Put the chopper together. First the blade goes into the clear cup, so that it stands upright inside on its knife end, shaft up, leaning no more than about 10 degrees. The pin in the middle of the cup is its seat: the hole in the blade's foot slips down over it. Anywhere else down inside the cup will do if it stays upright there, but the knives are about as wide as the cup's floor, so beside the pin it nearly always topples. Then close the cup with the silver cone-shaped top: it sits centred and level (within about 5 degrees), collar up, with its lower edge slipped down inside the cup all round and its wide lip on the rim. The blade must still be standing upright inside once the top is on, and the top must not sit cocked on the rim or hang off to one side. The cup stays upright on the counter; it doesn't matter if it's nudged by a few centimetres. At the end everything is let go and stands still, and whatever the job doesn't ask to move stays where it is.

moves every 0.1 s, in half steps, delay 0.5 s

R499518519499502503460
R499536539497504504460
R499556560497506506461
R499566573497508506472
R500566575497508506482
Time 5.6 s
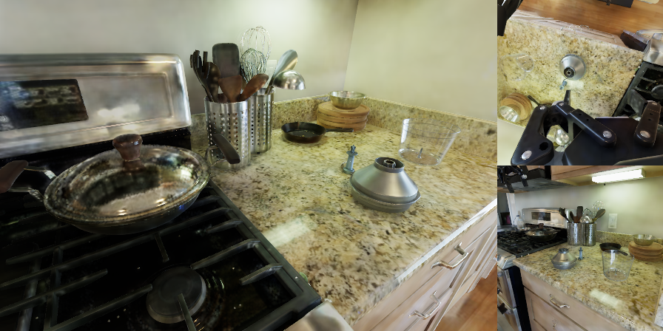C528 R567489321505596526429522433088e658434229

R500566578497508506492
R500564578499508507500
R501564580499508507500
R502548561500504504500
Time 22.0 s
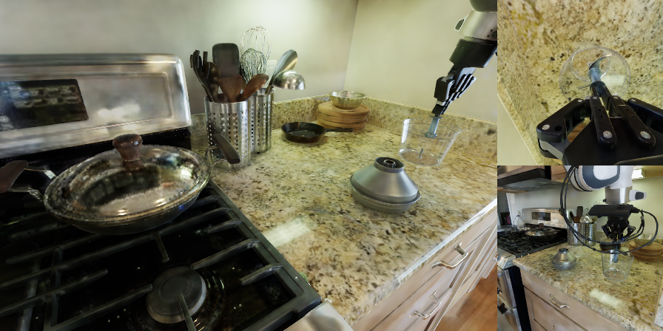C528 R625544409491598516412500452012e635427293

R499530514
R499524514
R500520516
R500516516
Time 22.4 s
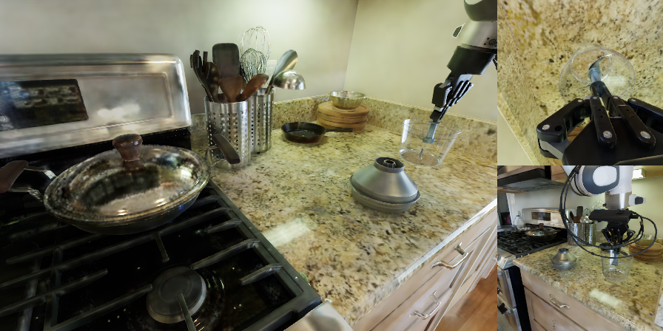C528 R625548410491598516412500452012e635427296

R500512516
R500512516
R500512516
R501512513
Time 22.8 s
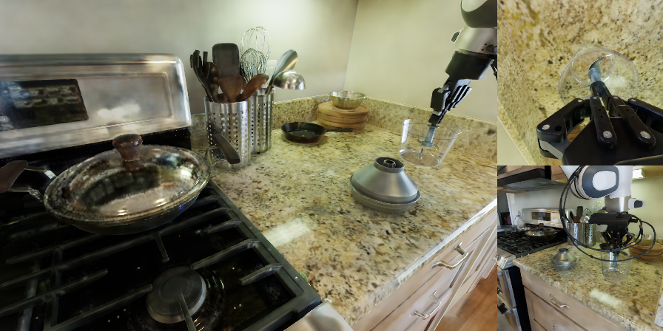C528 R625551410491598516412500452012e635428297

R501508511
R500504509
R499498507
R500496504
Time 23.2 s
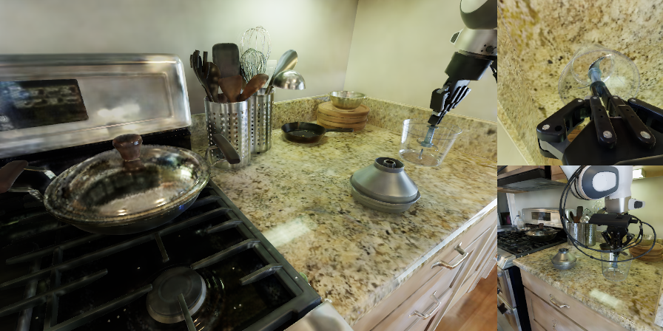C528 R625551410491598516412500452012e635428297

R499496503
hold
hold
hold
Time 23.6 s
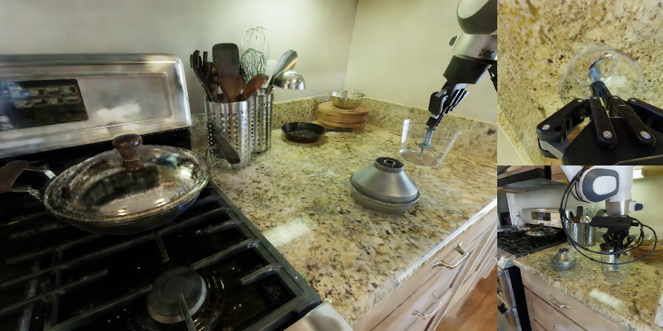C528 R625553411491598517413500451012e634429299

hold
R498502496
R497504495
R497504495
R497502495
R498502496
R498502496
R498502496
R498502496
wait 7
R501502497
R501504497
R499504498
hold
R501502502
R501502502
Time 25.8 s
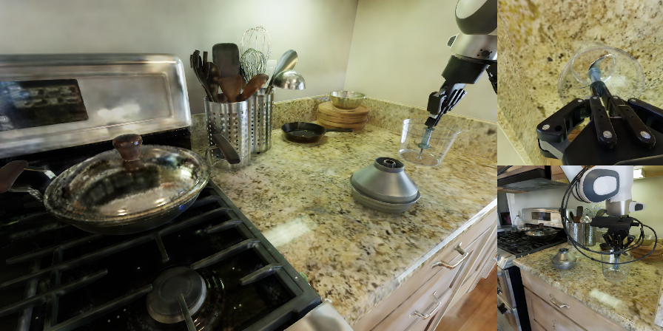C528 R624553411491598517413500451012e634429299

R501504502
R501504502
R501504502
R501504502
R501506502
R501506502
R501508502
R501510502
R500512500
R501510502
R499510503
R499512503
R499508503
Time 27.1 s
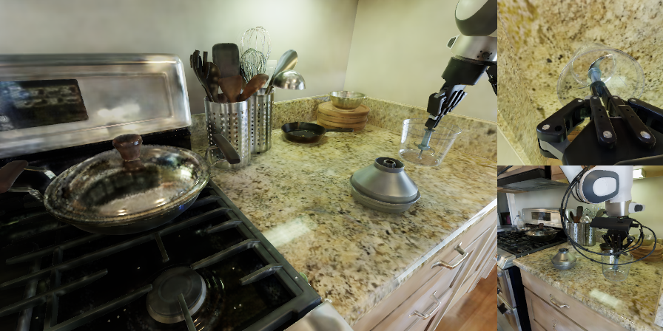C528 R624554411491598516413500451012e634429300

R499508503
R500508504
R499510503
R499512503
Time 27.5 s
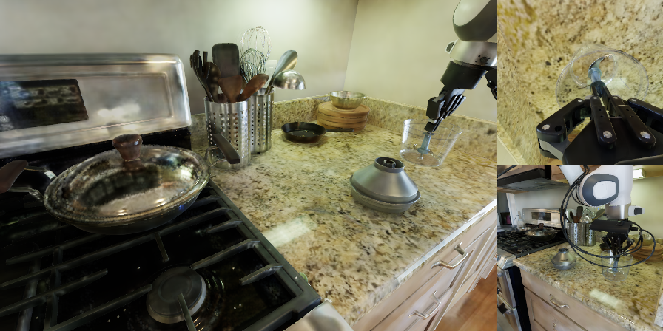C528 R624557411491598516413500451012e634430301

R499510503
R499510503
R499510503
R499510503
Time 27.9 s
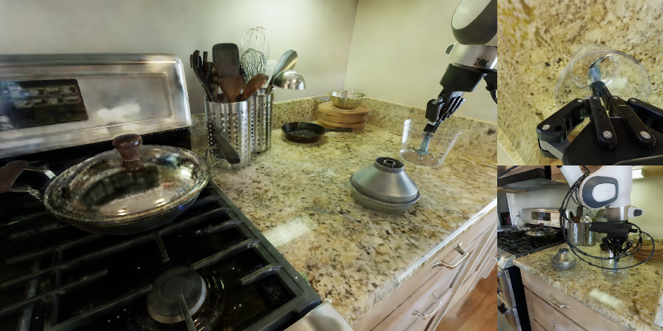C528 R624558411491598516412500452012e634430302

R499510503
R501510502
R500508500
R502508499
R502508499
R502508499
R502504499497498499522
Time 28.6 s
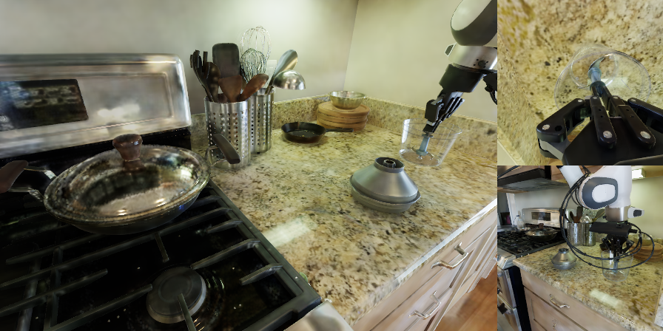C528 R624558411491598517412500452012e634430302

R502502499497498499522
R502478499500498500522
R501446502503500501512
R489410492506500503540
R476386477506500503540
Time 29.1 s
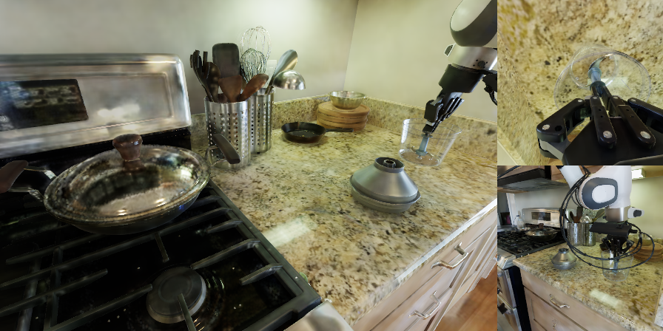C528 R624558411491598517413500452013e634430302

R455396452506500503540
R442416427505500504540
R436442412502502504532
R434460406504502503522
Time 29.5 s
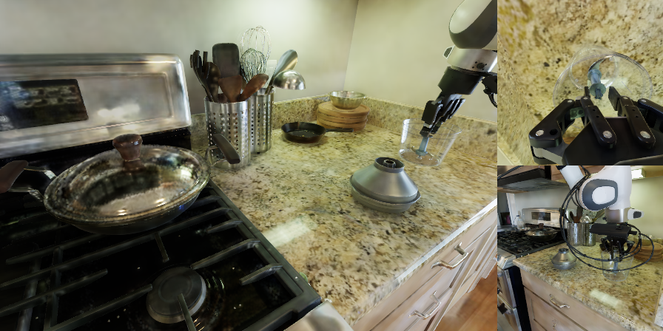C528 R624559411491598516413500452035e634431303

R438468409505504502513
R441472414505504502500
R442478416507504501500
R441480418507504501500
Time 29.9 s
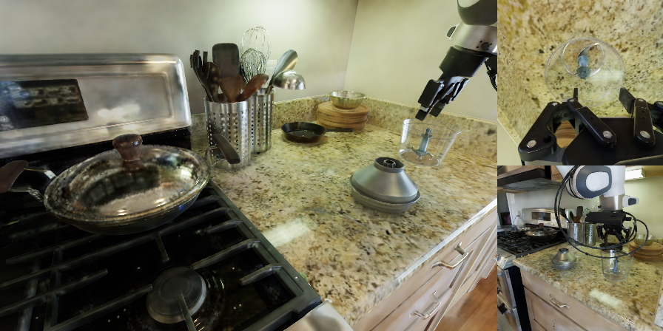C528 R618548410488597521413500450066e634427295

R442482420507504501500
R442486420508502502500
R443488422510502501500
R444492424510504501500
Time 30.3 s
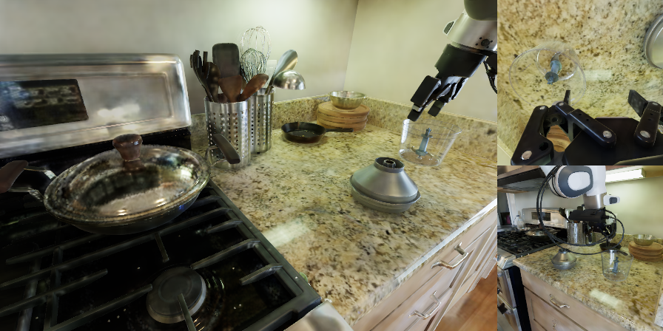C528 R605547397486597522413499450088e634424285

R442496424508504502500
R443500426508504502500
R442502429507504501500
R447506433507504501500
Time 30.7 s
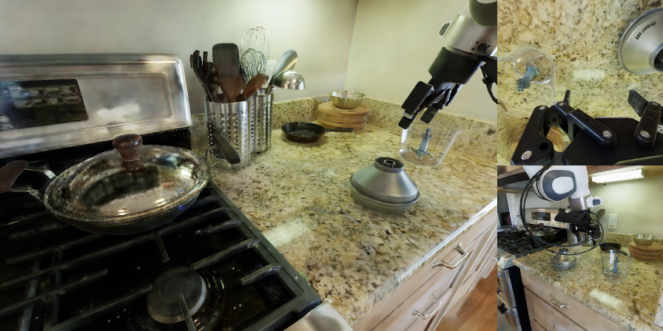C528 R595548387484596524414499450088e633423278

R453508439504502500500
R461508451
R469504460
R476500472
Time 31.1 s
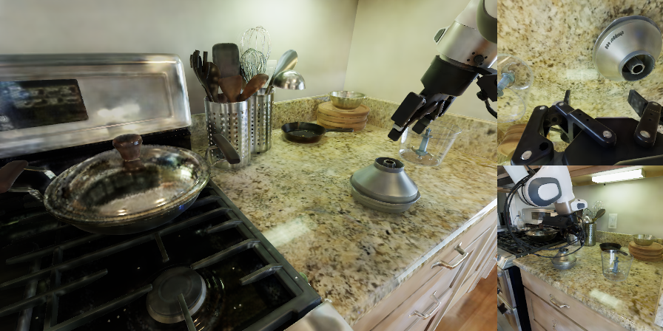C528 R584551376483595527413499450088e632423274

R488506486
R498510496
R504512503
R506514506
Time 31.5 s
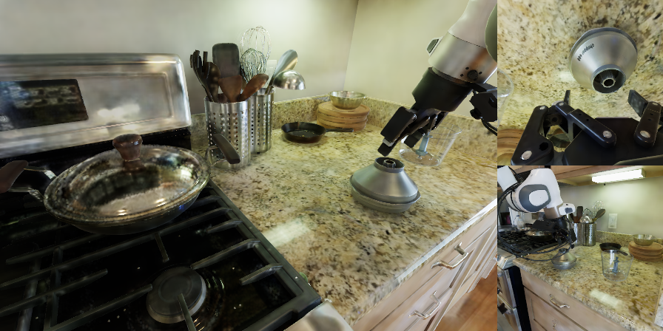C528 R576555367482594528414499450088e630423273

R504512507
R501512506
R501510506
R501506506
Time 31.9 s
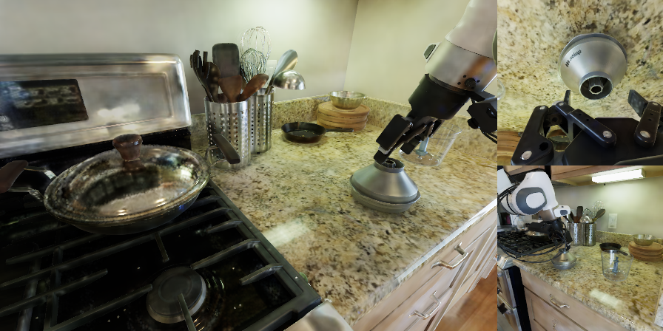C528 R573557364482594528414499450088e629423273

R503500505
R503494505
R501490506
R501488506
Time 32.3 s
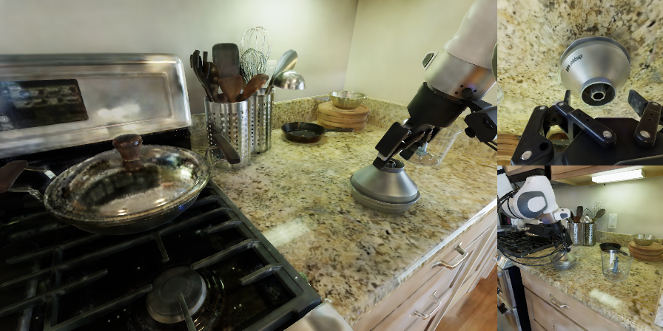C528 R573560364482594528414499450088e628423276

R502488508
R504488507
R501488506
R500490504
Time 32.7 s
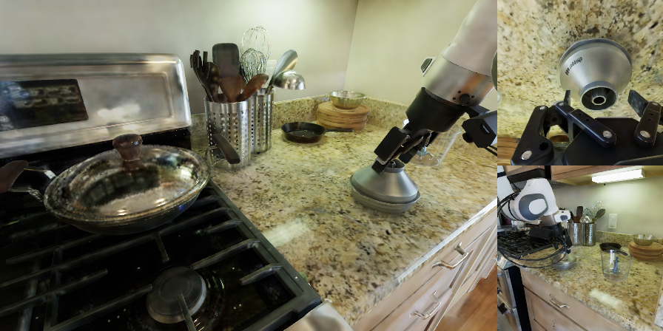C528 R573562364482594528413499450088e627424278

R501492502
R502494499
R504496498
R503500496
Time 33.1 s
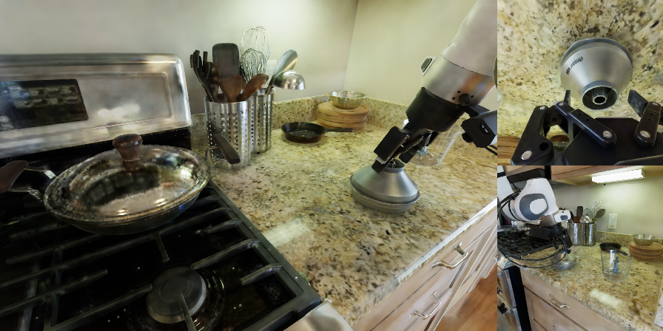C528 R574562364483594529413499451088e627424278

R503502496
R503502496
R503502496
hold
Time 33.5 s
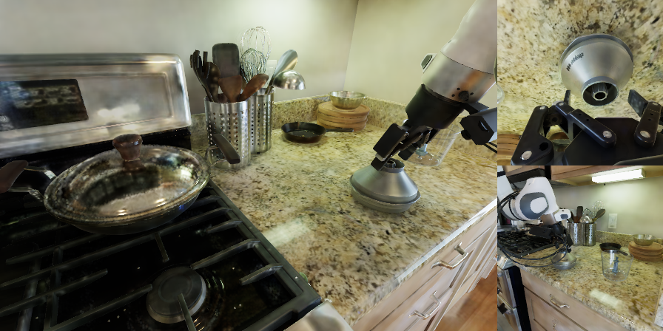C528 R573561365483594530413499451088e628423278

hold
hold
R499502498
R499504498
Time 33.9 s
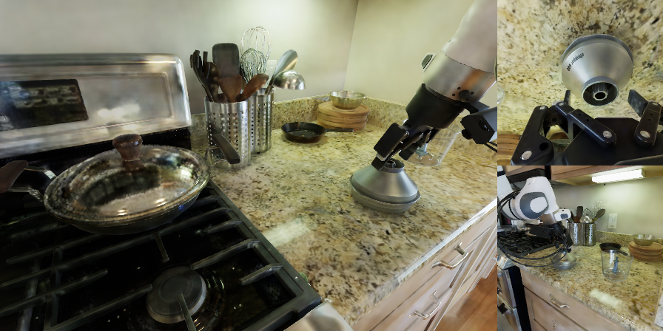C528 R574561365483594529413500451088e628423277

R499504498500500500460
R502504499500500500460
R502504499500502500460
R502502499500502500460
R502502499500500500460
R502504499500500500460
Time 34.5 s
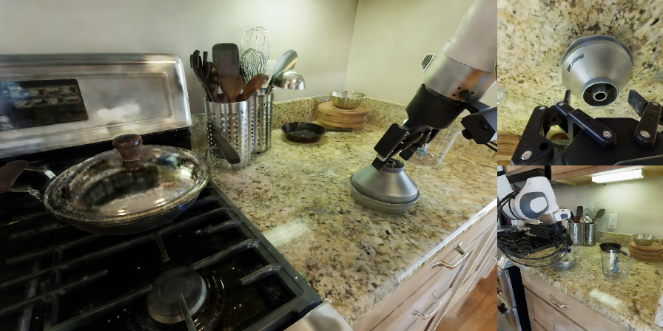C528 R574561364483594529413500451087e628423277

R502504499500500500460
R502504499500500500460
R502504499
R502504499
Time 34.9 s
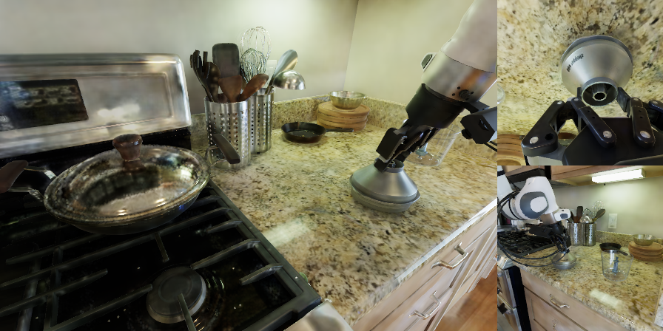C528 R573561364483594529413500451057e628423277

R502504499
R502504499
R506480503
R512454509
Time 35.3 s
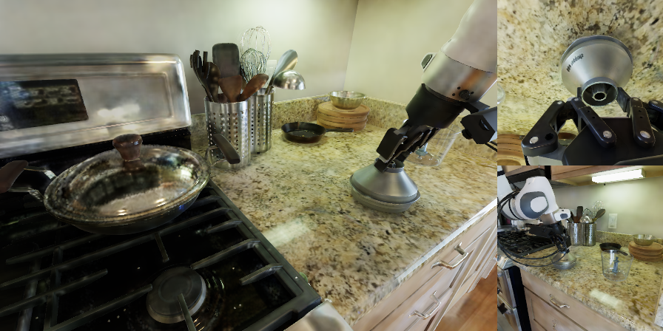C528 R574561364483594529413500451057e628423277

R526420522
R533386534
R542362552504496503490
R548352562504494503490
R552372565504494503490
R549396564502492504490
R545418562502492504490
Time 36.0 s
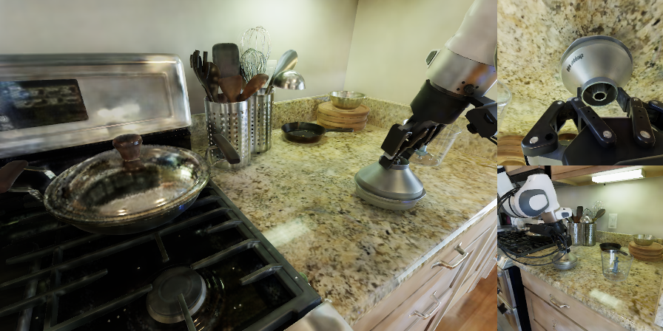C528 R576559365484595528412500453057e629423275

R548436567500492504490
R550446570500494504490
R553452576500494504490
R553460580500494504490
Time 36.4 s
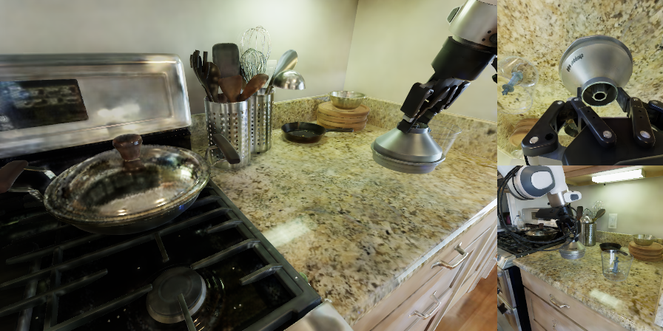C528 R586543373486595530411501454057e635422264

R554470585500492504490
R553476587499492503490
R554482589499492503490
R555486591499494503490
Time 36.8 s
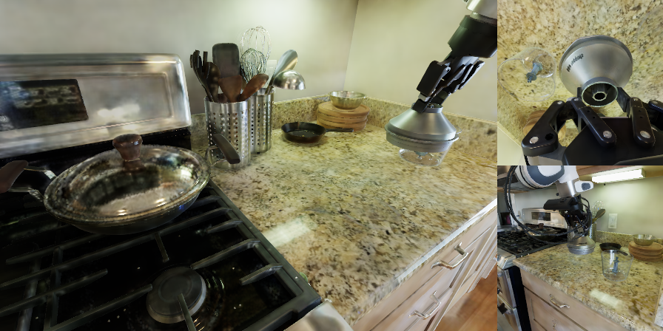C528 R597534382486594530411502454057e638422262

R551488588500494504490
R535490572500494504490
R527490565499492503490
R521488559499492503490
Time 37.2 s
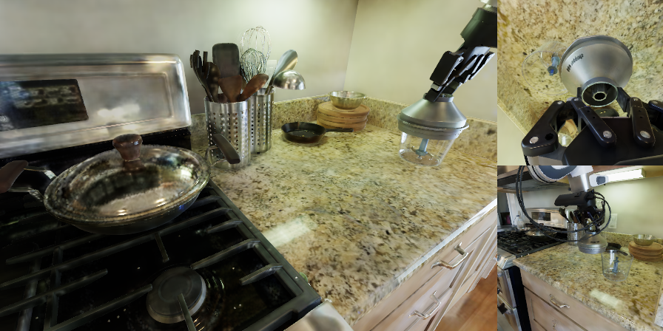C528 R607531391486594530411502454057e638422266

R518486557500492504490
R516486553500492504490
R513486548502492504490
R510486543502494504490
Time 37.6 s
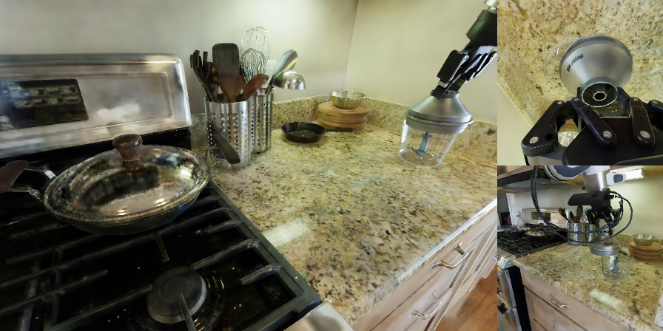C528 R616531399486594530411501454057e638422273

R506486540502494504490
R505486538502494504490
R504486537502492504490
R506486536502492504490
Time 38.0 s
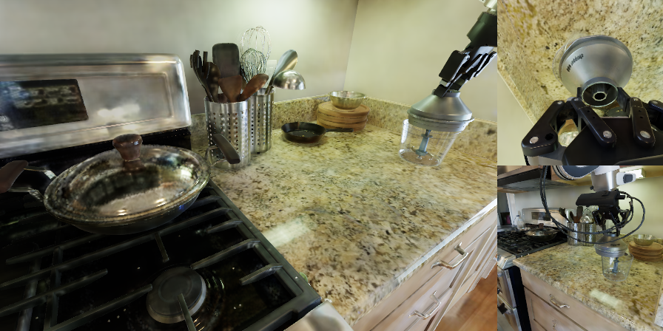C528 R621531405485594529411501454057e638423278

R501486531502494504490
R498486529502494504490
R493486524502494504490
R492484523502492504490
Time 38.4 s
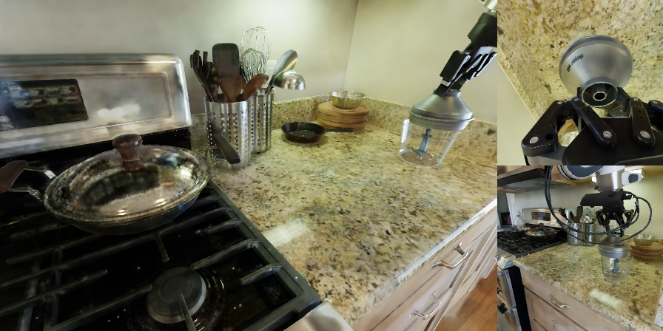C528 R623532407486594530411501454057e638423280

R492484523502492504490
R492484523502494504490
R493486520
R494492515
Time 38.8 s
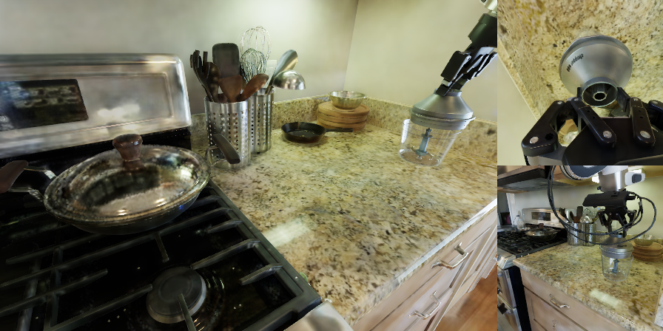C528 R625532409486594530411501454057e638423281

R495498507
R496502502
hold
hold
